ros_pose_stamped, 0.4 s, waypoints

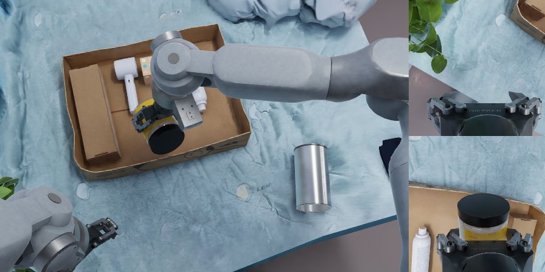R 515 42 139, 13 21 -97, -16 97 19, 84. L 251 230 203, 1 0 -100, 50 -86 0, 101. Camera 93 53 1023, 38 -11 -92, -29 -96 0
right_pose: {position: {x: 0.5152, y: 0.0418, z: 0.1386}, orientation: {x: -0.073, y: 0.989, z: 0.103, w: 0.074}}
right_gripper: {position: 0.0840}
left_pose: {position: {x: 0.2506, y: 0.2296, z: 0.2031}, orientation: {x: 0.965, y: 0.260, z: 0.002, w: 0.002}}
left_gripper: {position: 0.1013}

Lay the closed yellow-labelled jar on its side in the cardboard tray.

right_pose: {position: {x: 0.5745, y: 0.0059, z: 0.0883}, orientation: {x: -0.203, y: 0.960, z: 0.044, w: 0.187}}
right_gripper: {position: 0.0430}
left_pose: {position: {x: 0.2505, y: 0.2299, z: 0.2030}, orientation: {x: 0.965, y: 0.260, z: 0.001, w: 0.001}}
left_gripper: {position: 0.1018}
